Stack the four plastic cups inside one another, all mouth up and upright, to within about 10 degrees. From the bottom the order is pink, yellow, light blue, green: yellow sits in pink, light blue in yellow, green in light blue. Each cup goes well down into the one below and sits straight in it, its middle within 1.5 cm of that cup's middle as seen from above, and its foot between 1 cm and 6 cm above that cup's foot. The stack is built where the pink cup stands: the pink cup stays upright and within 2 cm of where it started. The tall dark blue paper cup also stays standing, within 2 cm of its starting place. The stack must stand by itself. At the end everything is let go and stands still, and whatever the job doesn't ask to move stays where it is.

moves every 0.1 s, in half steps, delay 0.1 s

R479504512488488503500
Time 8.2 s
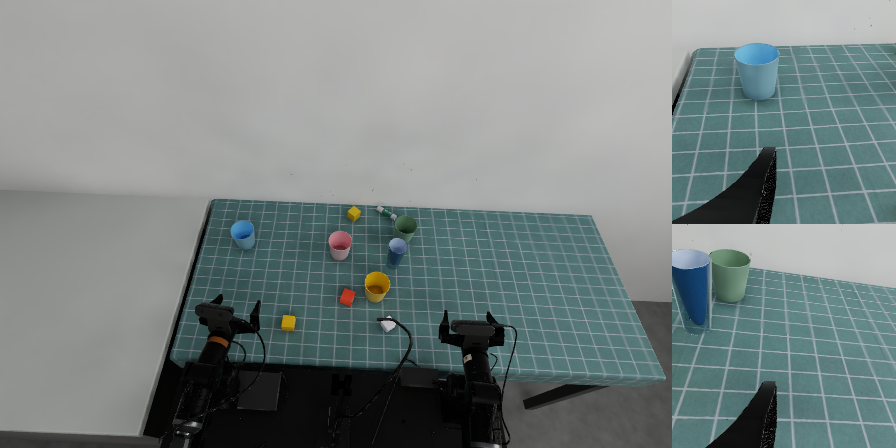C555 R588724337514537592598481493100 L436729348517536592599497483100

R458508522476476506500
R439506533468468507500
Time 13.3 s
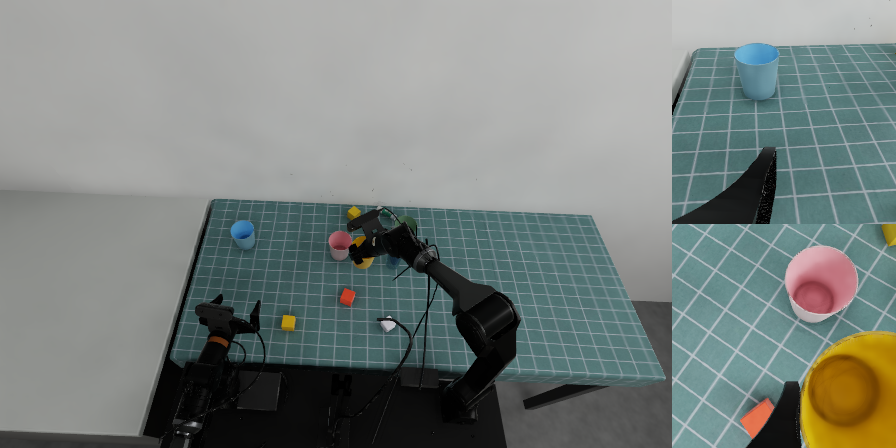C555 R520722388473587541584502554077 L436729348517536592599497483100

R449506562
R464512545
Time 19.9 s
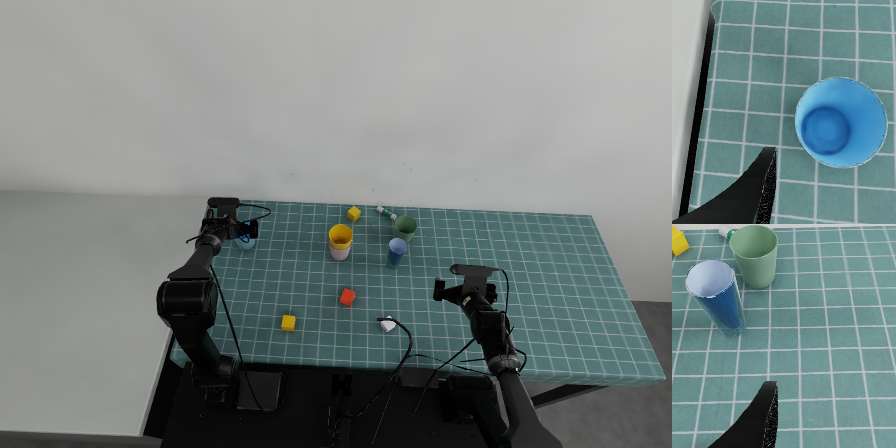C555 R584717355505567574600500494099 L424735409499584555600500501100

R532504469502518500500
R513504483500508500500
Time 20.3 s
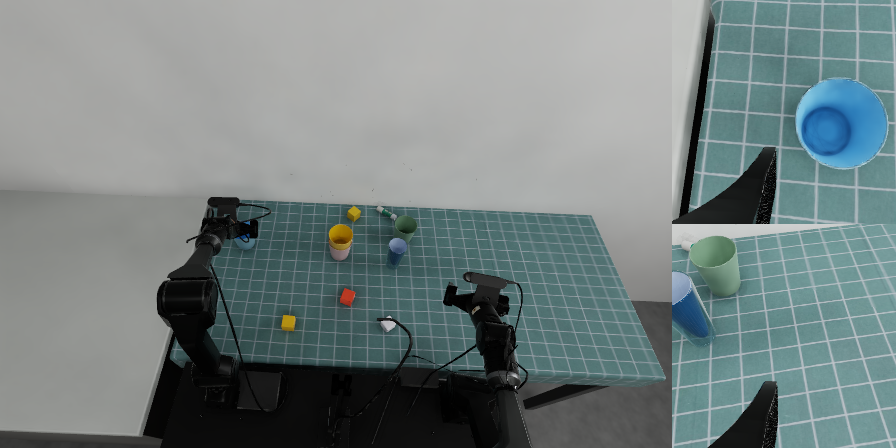C555 R590716351513564576599501483099 L424735410499584555600500501100

R500504494
R500504494
R500502494
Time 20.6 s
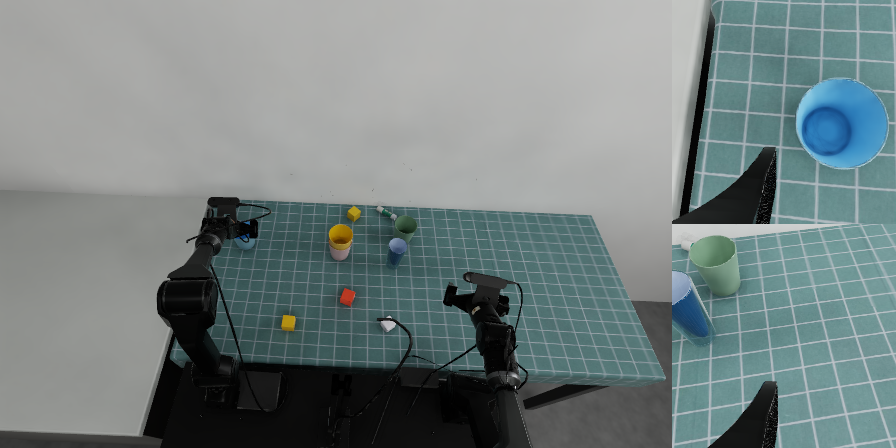C555 R590716351513564575598501483099 L424735410499584555600500501100

hold
hold
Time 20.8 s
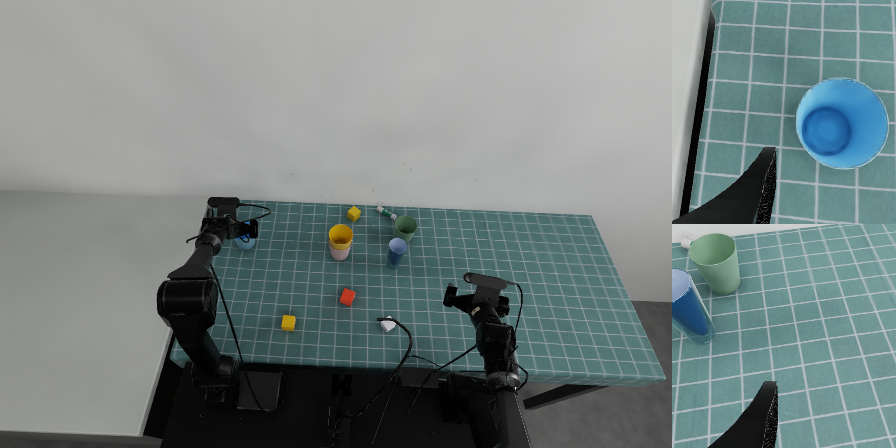C555 R590716351513565575598501483099 L424735410499584555600500501100

hold
hold
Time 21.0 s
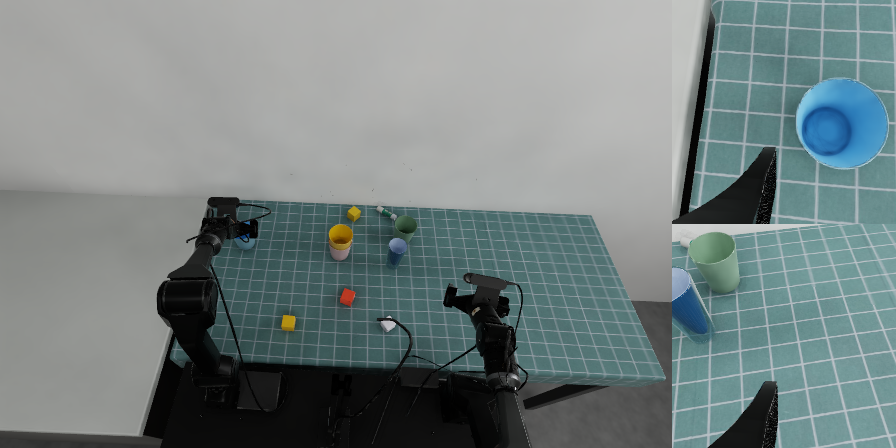C555 R590716350513565575599501483099 L424735410499584555600500501100

hold
L499524512
L500548526
L500566542
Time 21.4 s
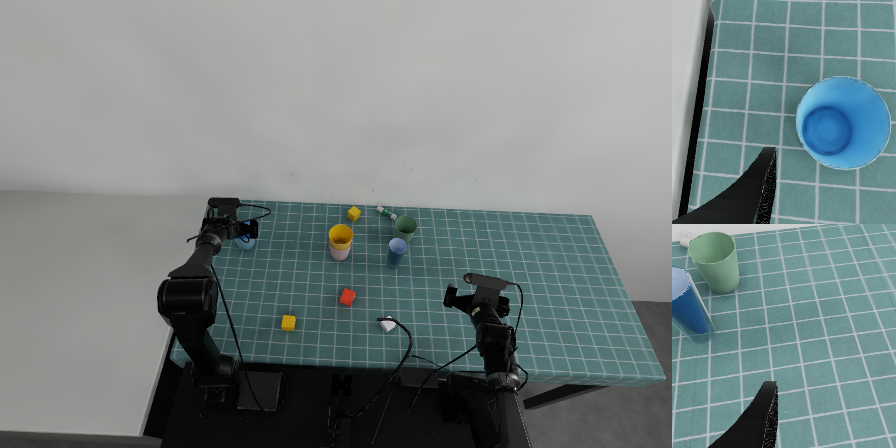C555 R590716350513565575599501483099 L424737410499584554600500501100

L500568550
L502552546
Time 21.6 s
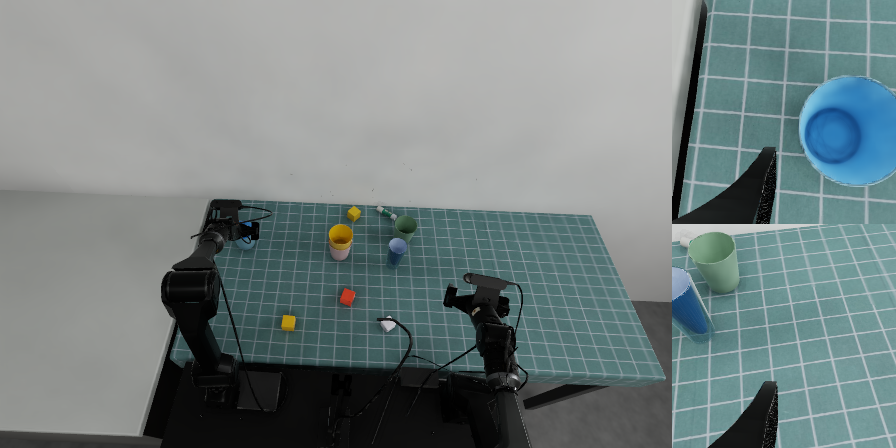C555 R590716350513565575599501483099 L423744413499585553600500502100

L503538538
L504520528
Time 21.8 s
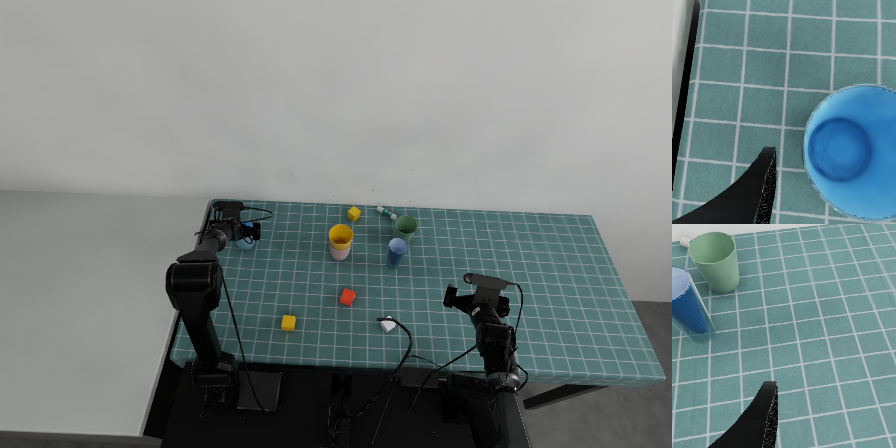C555 R590716350513565575599501483099 L423749416499585553600500502100

L506512522
L505504516
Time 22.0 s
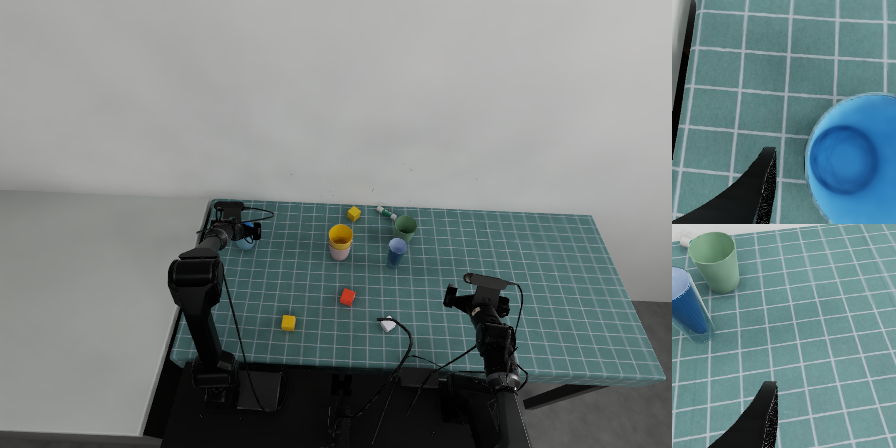C555 R590716350513565575599501483099 L423751418499585553600500502100

L505500512
L505496508
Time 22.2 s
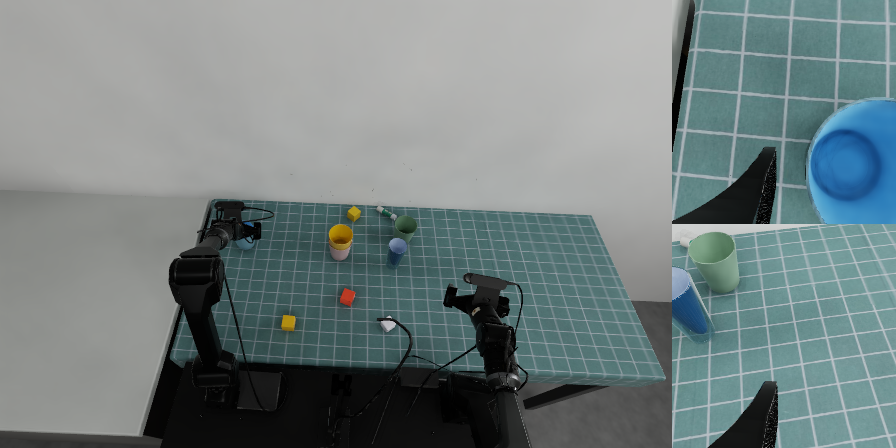C555 R590716350513565575599501483099 L423752419499585553600500502100

L506494505
L506494505
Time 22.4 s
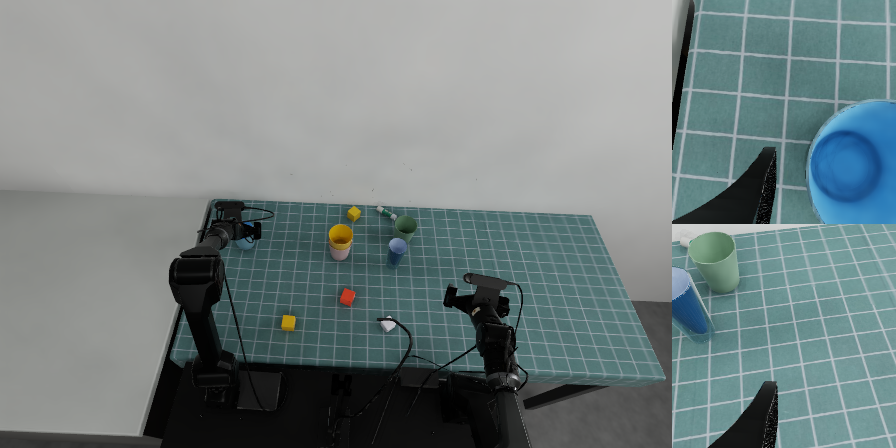C555 R590716350513565575599501483099 L423752419499585553600500502100

L506496505
L504496504
L504496504
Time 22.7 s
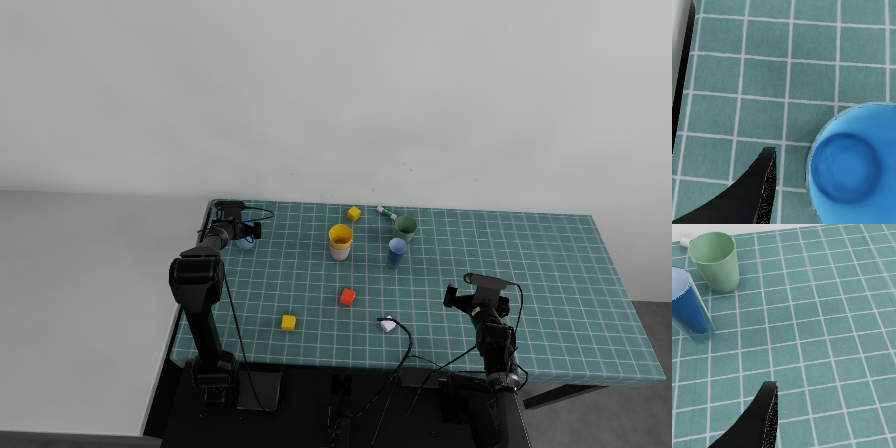C555 R590716350513565575599501483099 L423752419499584554600500502100

L504498502
hold
